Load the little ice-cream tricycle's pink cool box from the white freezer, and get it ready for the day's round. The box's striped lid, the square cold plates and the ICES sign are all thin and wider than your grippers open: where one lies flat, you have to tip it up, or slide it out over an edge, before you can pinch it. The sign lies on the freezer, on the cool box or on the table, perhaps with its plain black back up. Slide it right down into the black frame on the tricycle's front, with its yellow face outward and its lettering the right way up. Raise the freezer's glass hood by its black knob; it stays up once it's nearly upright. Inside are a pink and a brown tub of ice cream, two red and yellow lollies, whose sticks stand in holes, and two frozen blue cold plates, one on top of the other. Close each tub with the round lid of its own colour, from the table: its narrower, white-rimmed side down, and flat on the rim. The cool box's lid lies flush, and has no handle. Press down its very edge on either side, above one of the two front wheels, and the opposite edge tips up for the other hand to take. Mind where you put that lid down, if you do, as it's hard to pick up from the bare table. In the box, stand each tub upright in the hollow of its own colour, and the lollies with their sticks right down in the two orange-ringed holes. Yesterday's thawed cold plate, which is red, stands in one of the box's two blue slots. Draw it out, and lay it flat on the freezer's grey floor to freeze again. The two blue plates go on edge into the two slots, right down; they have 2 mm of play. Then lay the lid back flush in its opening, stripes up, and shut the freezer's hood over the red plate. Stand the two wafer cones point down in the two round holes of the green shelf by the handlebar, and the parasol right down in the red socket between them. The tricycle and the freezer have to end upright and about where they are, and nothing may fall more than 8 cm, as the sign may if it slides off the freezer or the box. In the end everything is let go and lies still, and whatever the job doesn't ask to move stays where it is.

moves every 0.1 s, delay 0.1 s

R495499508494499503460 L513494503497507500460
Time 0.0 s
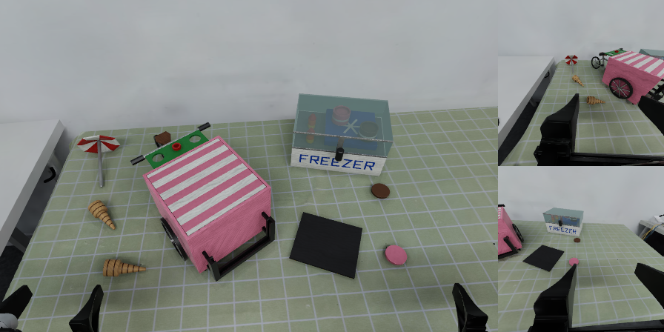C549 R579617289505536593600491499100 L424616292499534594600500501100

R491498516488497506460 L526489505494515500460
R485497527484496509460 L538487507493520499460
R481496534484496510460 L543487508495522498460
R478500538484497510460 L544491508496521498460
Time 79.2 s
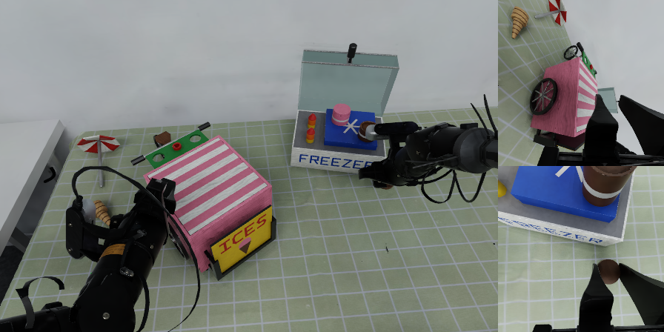C549 R567642358501590543600496505038 L463606324508537593537413531032

R488440520499495500500
R490459522499496500500
R491477518498496501500
R493495513497497501500
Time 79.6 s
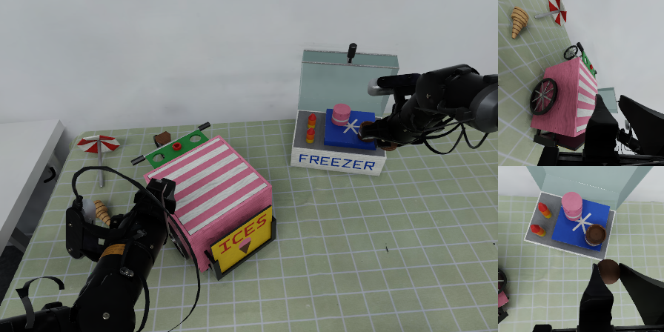C549 R565622367500589546600496509038 L463606324508537593537413531032

R494502509496498501500
R495501507497498501500
R495499506
R496499506
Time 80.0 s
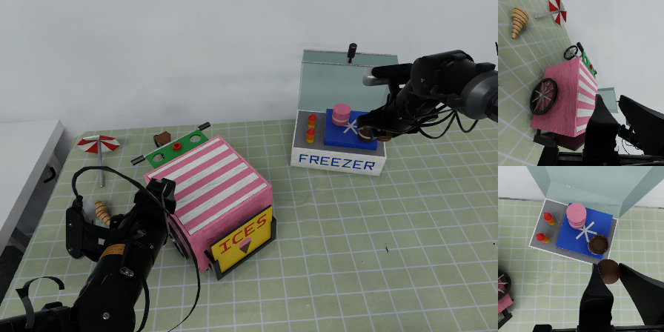C549 R563621371498590544599496511038 L463606324508537593537413531032

R497499506
R497500505
R497500504499499500500
R497501501
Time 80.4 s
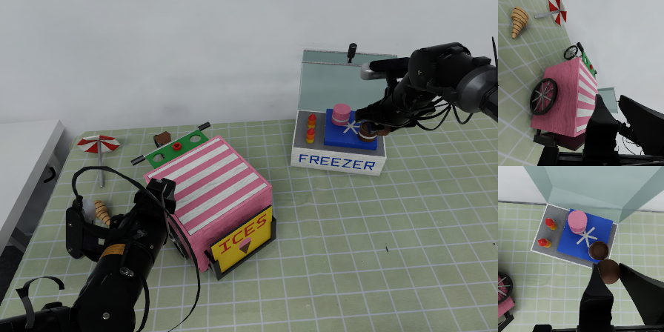C549 R563619374498590545599497511038 L463606324508537593537413531032

R498502499
R498503498
R497503498
R497503498
R497502498
R498502499
R498502499
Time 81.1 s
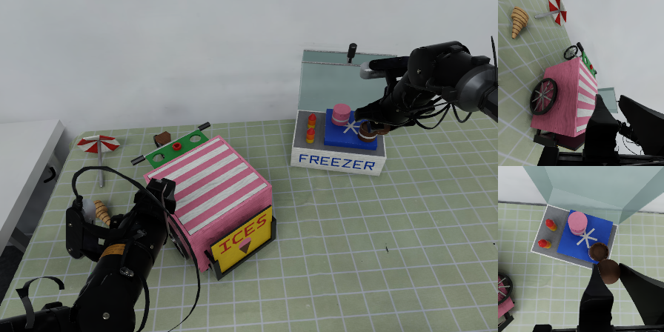C549 R563620374498590544599496512038 L463606324508537593537413531032

R498501499
hold
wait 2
R497501508497500500500
R495503515495500500500
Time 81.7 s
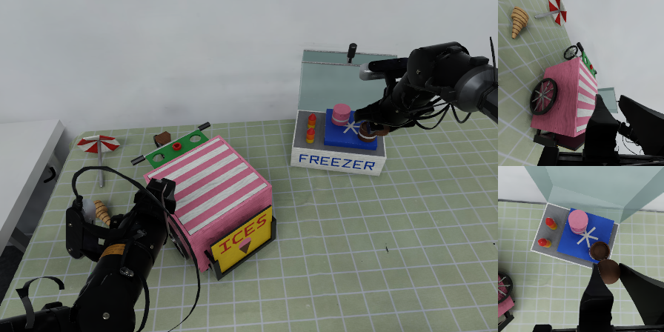C549 R563620375498590543599497512038 L463606324508537593537413531032

R494504516494499500500
R494505510495499500500
R496505508495499500500
R497504508496500500500
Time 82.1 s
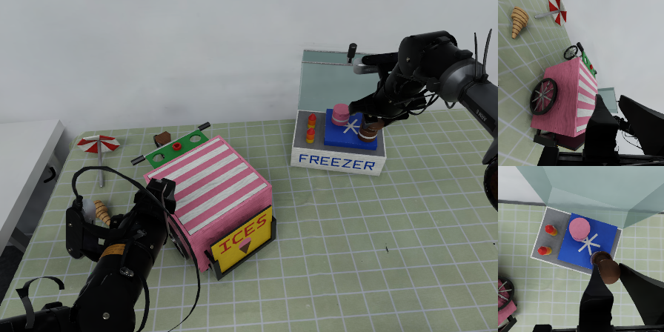C549 R561621379497592539599498512038 L463606324508537593537413531032

R497504508497500500500
R498506504
R499508502
R499506501
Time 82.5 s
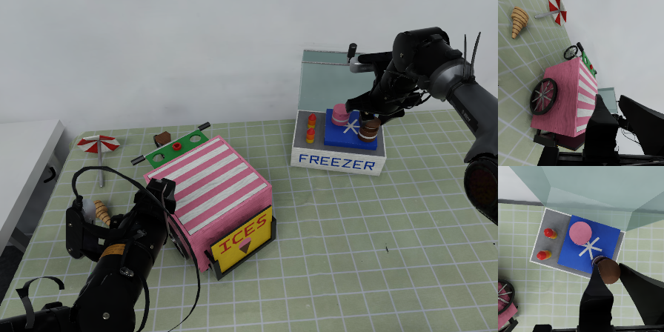C549 R561623382497593536599498512038 L463606324508537593537413531032

R499504501501500500500
R499504501503499500500
R499504502507499501500
R498501504511500501500
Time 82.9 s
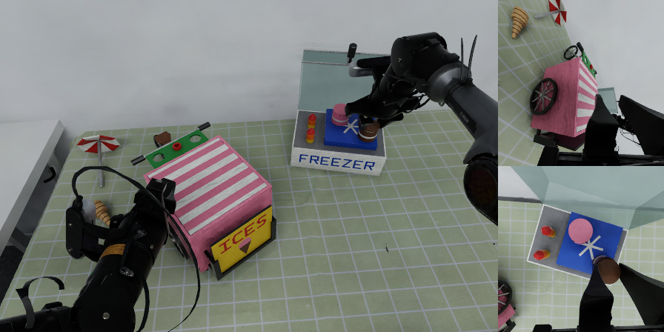C549 R561625381497593536599498513038 L463606324508537593537413531032

R498501503508500501500
R499501502505500500500
hold
hold
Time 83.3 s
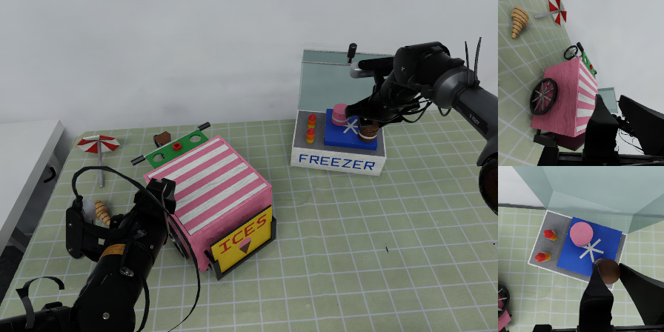C549 R561625382496590543599498513038 L463606324508537593537413531032

hold
hold
hold
hold
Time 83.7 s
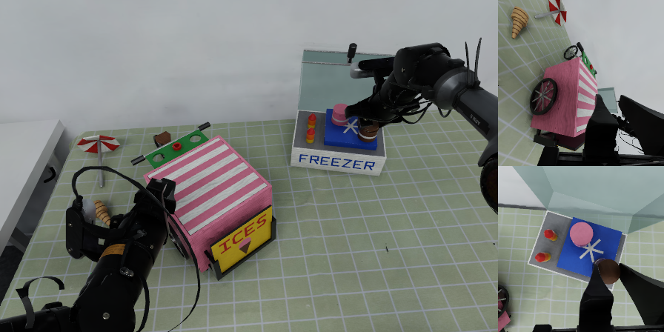C549 R561625382496590544599498513038 L463606324508537593537413531032

hold
hold
hold
R499500500499500500517
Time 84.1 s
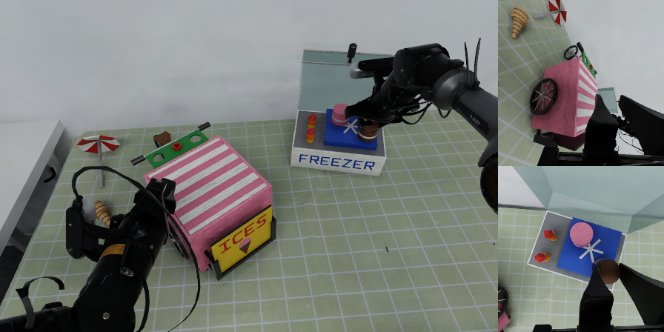C549 R561625382497590544599497513038 L463606324508537593537413531032

R499500500499500500517
R500500500500500500510
hold
R502498501
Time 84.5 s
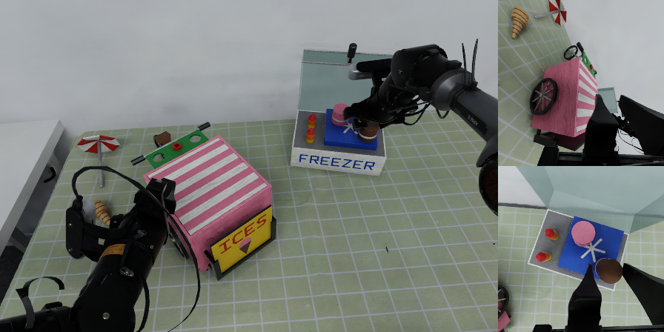C549 R560625382496590543599498513054 L463606324508537593537413531032

R502499501
R502490498
R502481496
R502473493
R502466492
R488470489502499501495
R473477485503498501495
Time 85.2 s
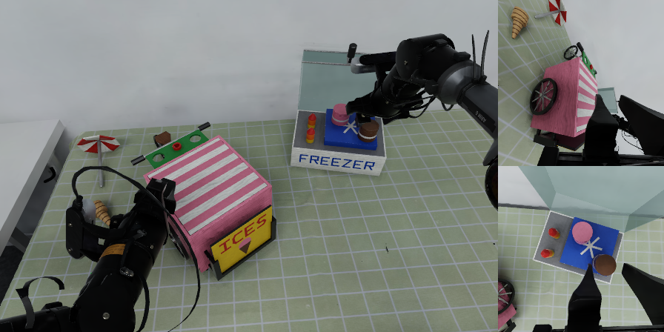C549 R560619380497590543599497513054 L463606324508537593537413531032

R463483482503498501493
R471490487502498500493
R473490489503498500493
R471488488504498500493
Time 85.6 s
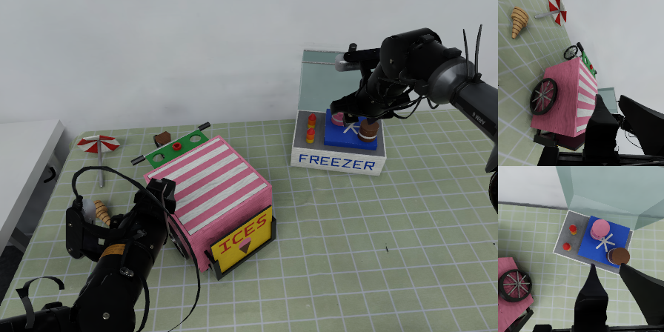C549 R549615375495590543599498516043 L463606324508537593537413531032

R466487485505498500493
R474488489505498501493
R473488489505498501493
R471488487505498501493
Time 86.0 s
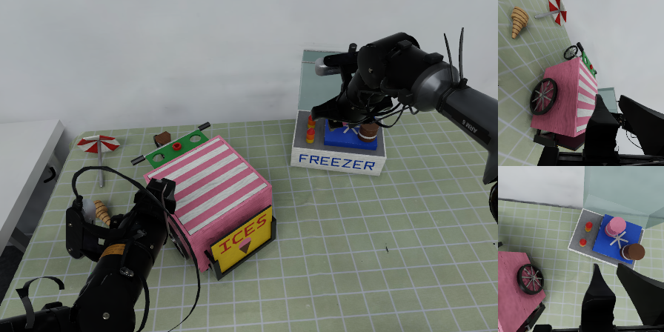C549 R540614370494589545598498518034 L463606324508537593537413531032

R466487484505498501493
R473489488504498501493
R473489488504498501493
R471489486505497501493
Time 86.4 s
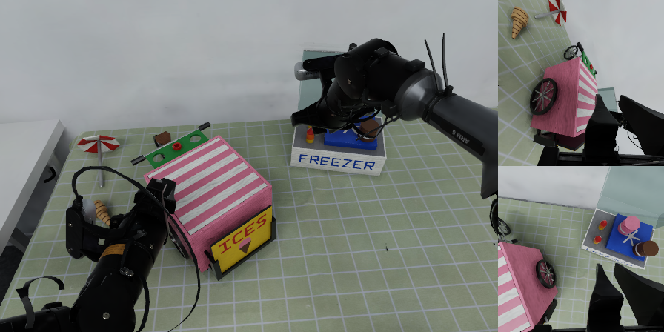C549 R530612366492588548598498520024 L463606324508537593537413531032

R466489483506497501493
R474490488505497501493
R473491488505498502493
R471491486505498502494
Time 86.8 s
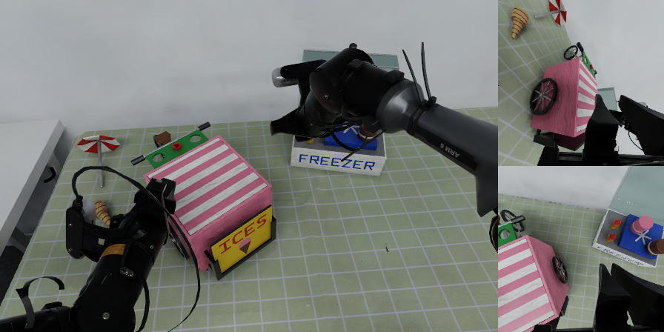C549 R519610360490586550597498522013 L463606324508537593537413531032

R466491483505498502495
R474492487504497501495
R473495487505497501495
R471497486505497501500
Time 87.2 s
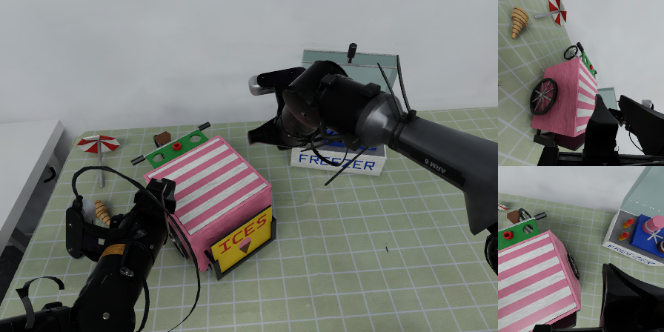C549 R510610355489584553597497525000 L463606324508537593537413531032

R468498484505497502500
R473497487504497502500
R478501490503498501500
R482504492503498500500
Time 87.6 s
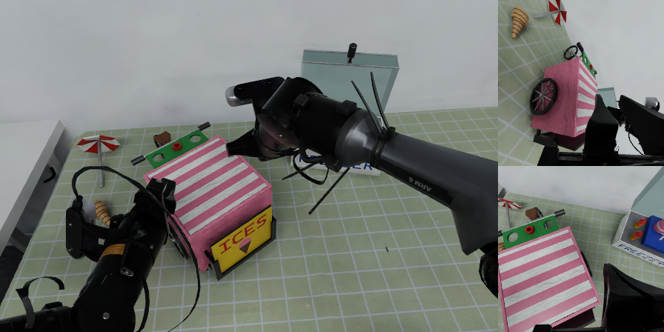C549 R501610351486582555596498527000 L463606324508537593537413531032

R483506493503498500500
R484508494
R487508495
R490507496
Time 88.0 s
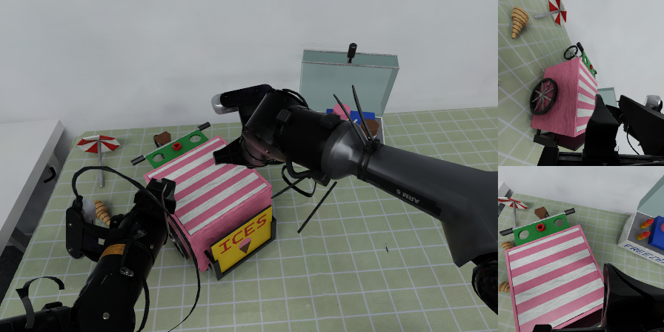C549 R496611348485581557596498528000 L463606324508537593537413531032

R491506497
R491505497501498500500
R491505497
R491504497
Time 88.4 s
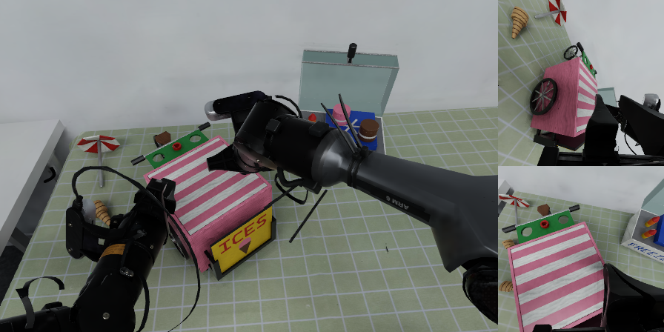C549 R493612347485581557596498529000 L463606324508537593537413531032

R494504498
R496503499
R498502500
R499502501
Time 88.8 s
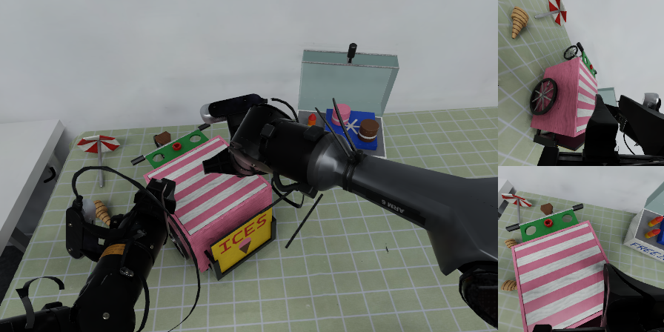C549 R492613346485581557596498529000 L463606324508537593537413531032

R498502501
R499502501
R499502500
hold
hold
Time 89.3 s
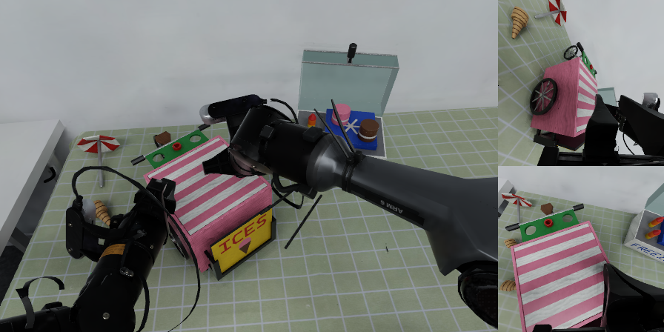C549 R492613346484580557596497529000 L463606324508537593537413531032

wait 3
R500504501
R499507501
R499507501
R500507501
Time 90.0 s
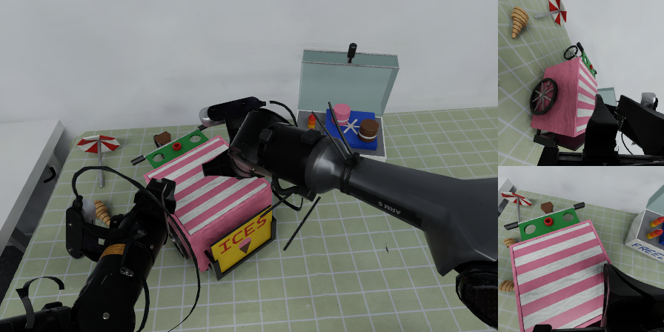C549 R491615346484580557595497530000 L463606324508537593537413531032

R500507501
R500506501
R501508501
R501510500
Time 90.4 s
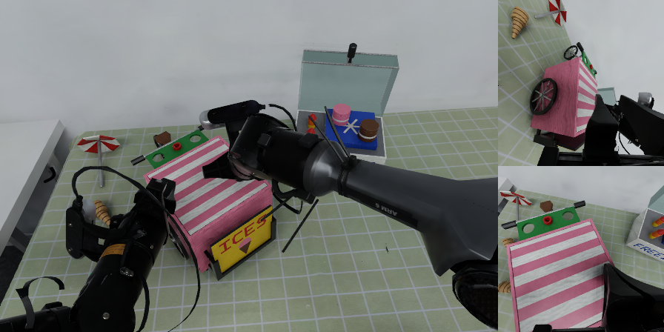C549 R491616347484580558595497530000 L463606324508537593537413531032

R501510499
R501508499
R501507499
R501507499
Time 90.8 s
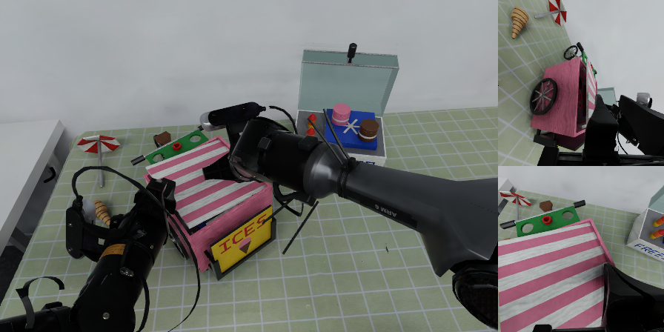C549 R491617347484579559595498530000 L463606324508537593537413531032

R501507499
R501507499
R501507499
R501506499
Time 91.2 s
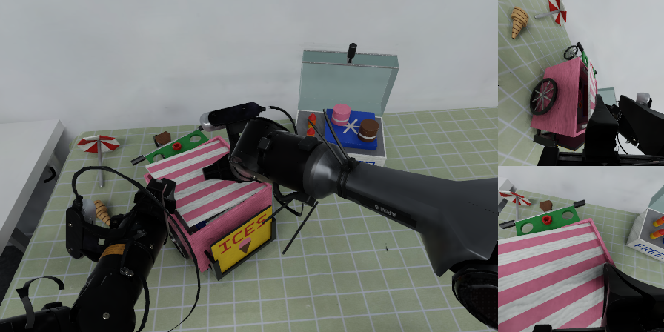C549 R491617347484579559595497530000 L463606324508537593537413531032

R501504499
R501502499
hold
hold
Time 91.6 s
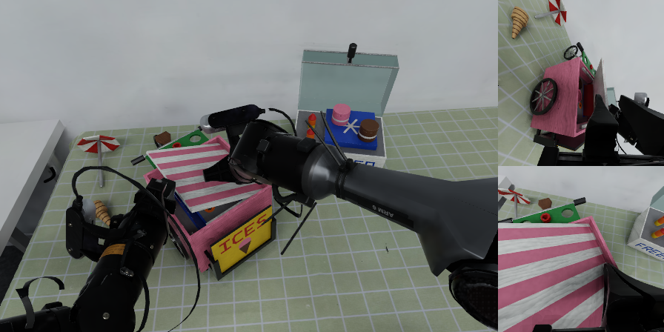C549 R491618347484580558595497530000 L463606324508537593537413531032

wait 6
L500502507
L501504514
L501503513
L502503513501500499500
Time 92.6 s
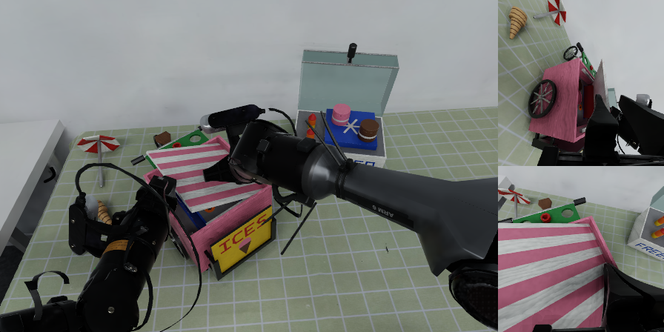C549 R491618347484580558595497530000 L463607326508536593537413531032

L502504513
L502504513
L501503509
L501502508
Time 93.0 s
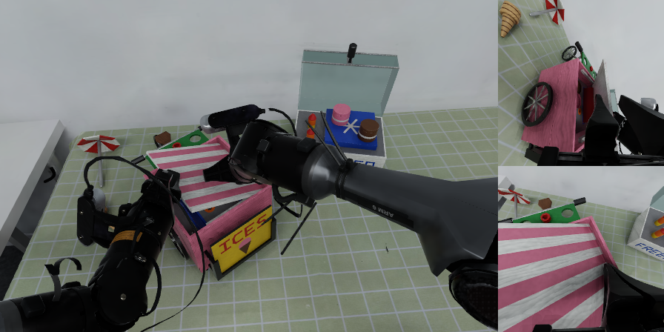C549 R491618347484580558595497530000 L464608330508535593537412530032

L501503508
L501503509
L501503509
L501502506
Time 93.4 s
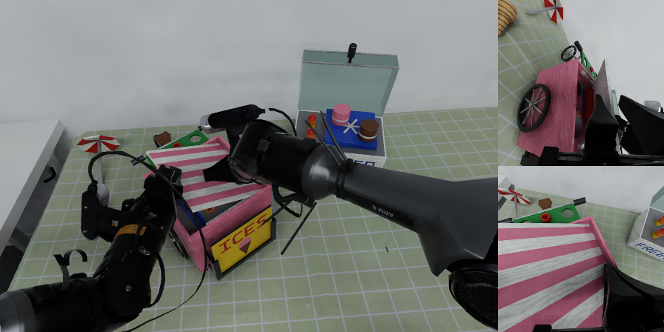C549 R491618347484580558595497530000 L464609333508535593537412530032

L501502505
L501502505
L501501504499500500468
L500501502499500500468
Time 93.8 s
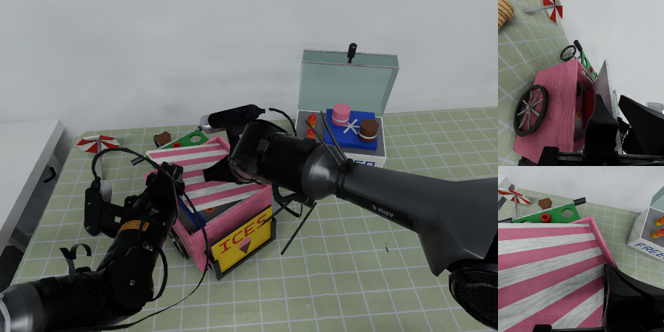C549 R491618347484580558595497530000 L464609334508535593537412530018

L500501501500500500483
hold
hold
hold
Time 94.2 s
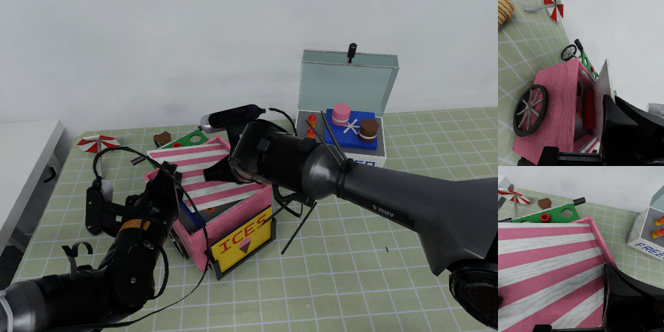C549 R491618347484580558595497530000 L464609334508536593537412531005

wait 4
R502491498
R503484496
R502484496
R502476495 L498493499
R501468495503498501500 L496487497
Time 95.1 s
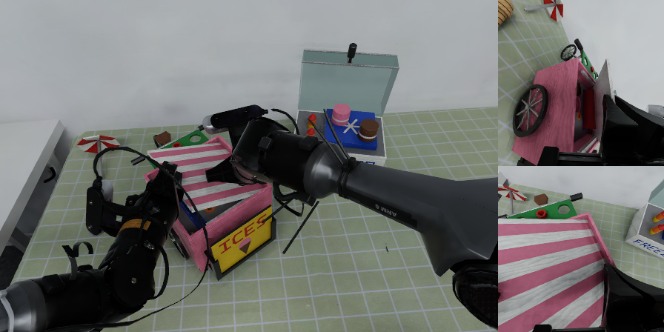C549 R493618345487582556596496528000 L464609335508536593537412531005

R499469498504498502500 L496485497
R497471501505498503500 L496485497
R496475504505498504500 L497487498499499497496
R495477504505498504500 L497487498499499497496
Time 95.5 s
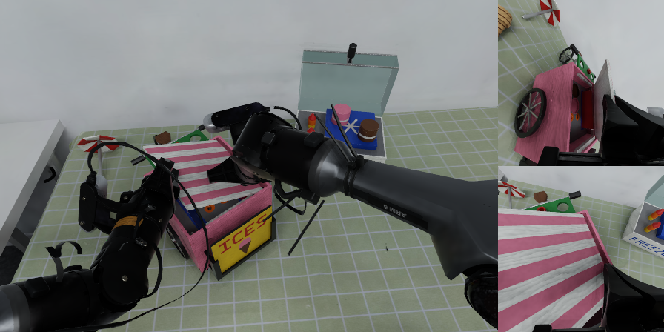C549 R494616343488583555596495529000 L463606334507536593540413530005

R495477504505498504500 L498489498499499497496
R496478505505499504500 L499491499499499497496
R496481504504499503500 L499493499500500496496
R497488503503499502500 L499494499500500496496
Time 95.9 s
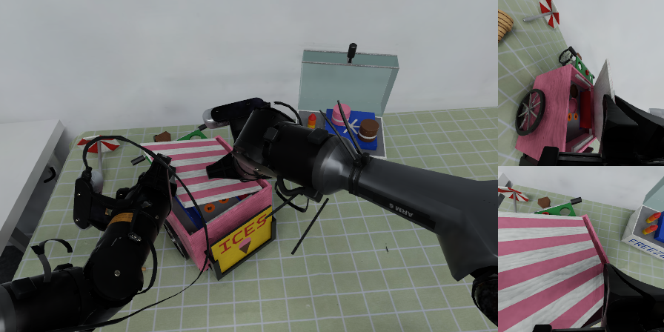C549 R494613344486582556596496529000 L463604333507536593540414531005

R498494502 L500495499500499496496
R499498501 L500496499500500497496
L500496499500500497496
L500497499
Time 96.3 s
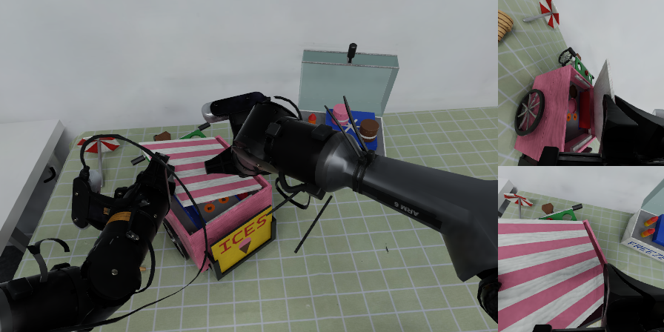C549 R493611344485581557596497529000 L462604334507536593539413531005

hold
hold
hold
hold
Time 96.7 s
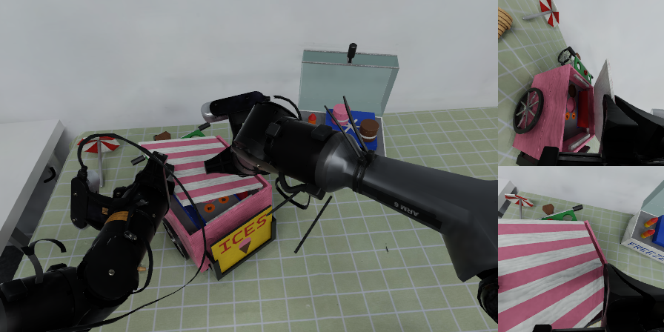C549 R493610344485580558595497530000 L463603333508536593538413531005

R513497507500501500540 L489492497500502500496
R526495514500502500540 L478485493501504500496
R536493519499503500540 L470482490501506501496
R531497515498504500526 L479490491500506503496
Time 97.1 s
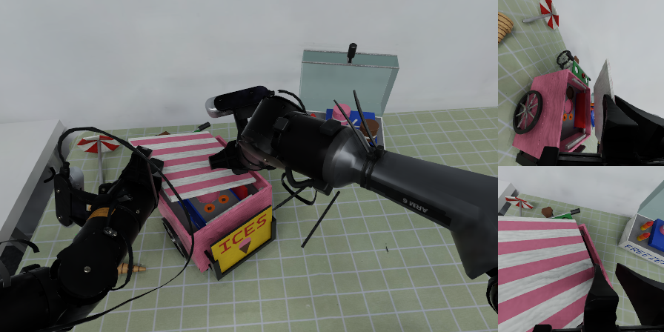C549 R496608347484579559595496530038 L458599333510535593535411530005

R531503514497503500512 L482494489499506505496
R534507515497503500500 L480495487499506505496
R539508518497503500500 L474494484498506506496
R542509520497504501500 L475494483498505506496
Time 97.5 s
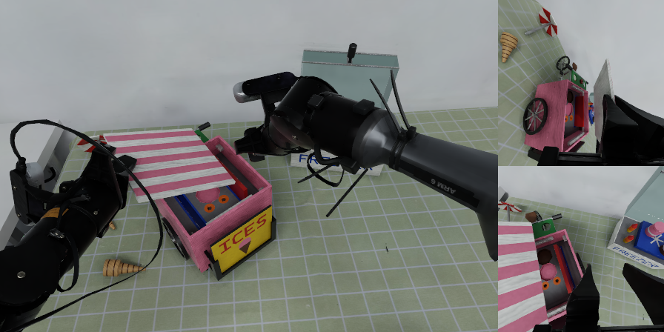C549 R508608353487580559596496527057 L448593329514534593537411527005

R542509520498504501500 L479495482497505507496
R541511519498504501500 L481496482497505507496
R540512518498504501500 L483498482496504507496
R540513518498504501500 L485498483495503506496
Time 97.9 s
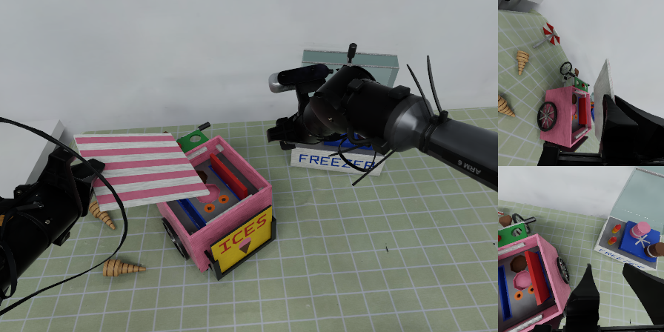C549 R522610360489580559597496524057 L440590323516537592542414527005

R540513518497504501500 L486497483495502507496
R528511512498503501500 L491498488496501504496
R528513512498503501500 L491499488495501505496
R531516514498504501500 L490499487495500505496
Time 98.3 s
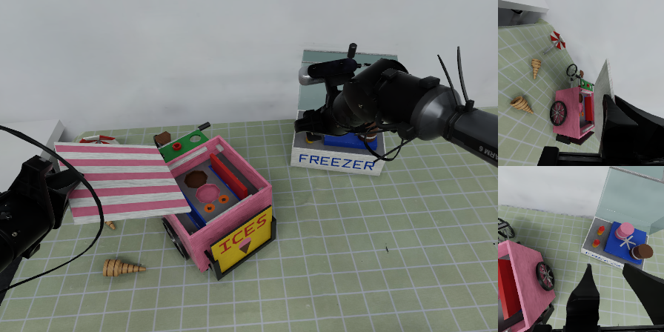C549 R532610365490580559598496521057 L436590319515542590548417530005

R537519516497504500500 L488498484494500506496
R541522518497505500500 L488500483493500506496
R541524518497504500500 L490502482492500506496
R540522518497504501500 L491503482492500507496
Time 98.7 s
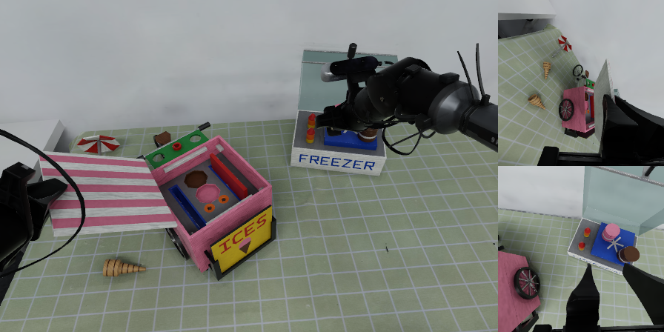C549 R543613370493580559598495518057 L431589313512548587552422536005

R540522518498504502500 L492507483492500507496
R540521518499505502500 L493510484491501506496
R538520518499505502500 L494512485491501506496
R526516513499503502500 L496509490493501505496
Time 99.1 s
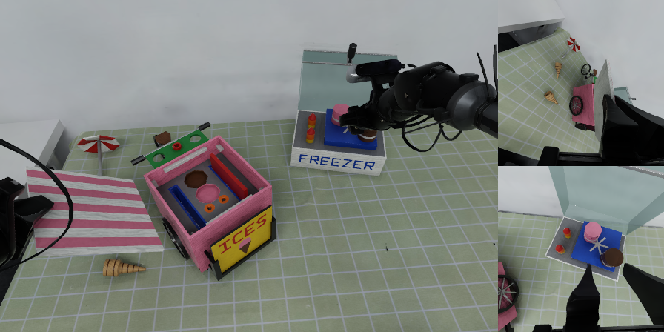C549 R556619376495581559599495515057 L428590307508556583557430542005

R514511507 L496513489491502506496
R505508503 L495517487490501506496
R502507502 L495518486490501505496
R502507501 L495517488491501505496
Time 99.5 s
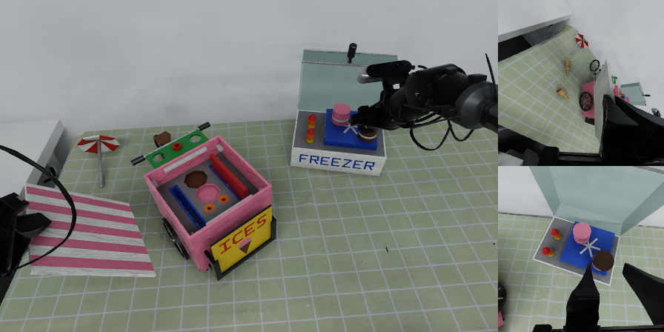C549 R561620378495581559599495514057 L427594302506564577563438547005

R502507501499502502500 L496516490492501504496
R502507501499502502500 L497516491492502503496
R502506500 L498514492493501502496
R502505500 L499514493494501502496
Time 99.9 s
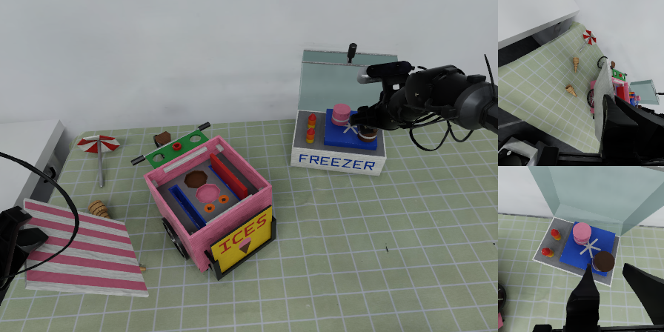C549 R561621378495581559599496514057 L425597299503570572566445551005

R501503499 L499513494494501502496
L499513494494502502496
L500513494494502502496
L500511496496501501496
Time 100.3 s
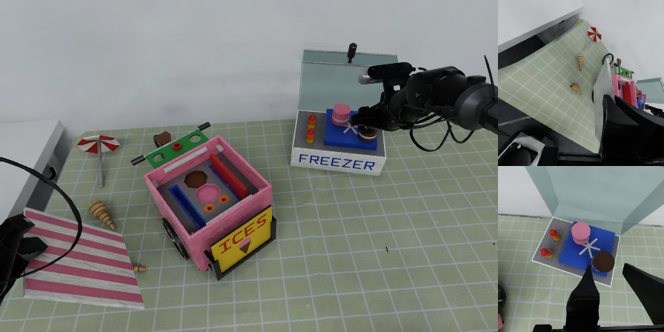C549 R561622378495581559599497513057 L424600297502573568568449553005

L499509498497500501496
L500507499
L501505500
L501505500
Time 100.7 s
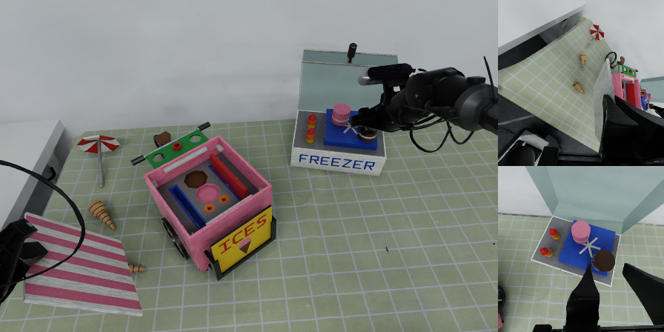C549 R561622378495581559599497513057 L424601296501575567568451554005

L501504500
L500503500
L500502501
hold
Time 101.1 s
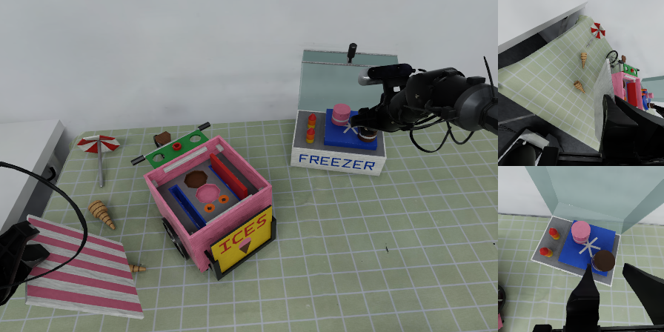C549 R561622378495581559599497513057 L424602296501575566569451554005

hold
hold
hold
hold
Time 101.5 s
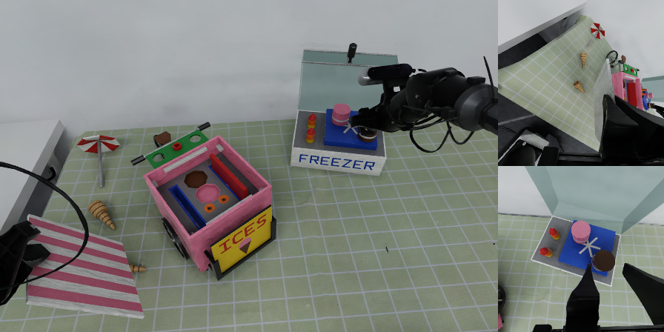C549 R561622378495581559599497513057 L424602296501575566569451554005

hold
R499505504
R499510507499501500500
R499512509
R498511509
R498508508
R499506508
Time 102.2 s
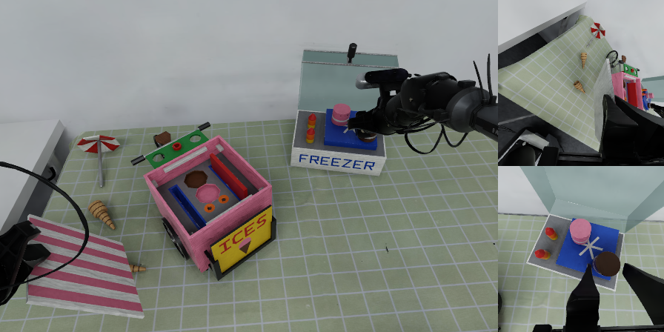C549 R561626380495582557599498512057 L424602296501575566569451554005

R499505508
R499505509
R499506509
R499504507
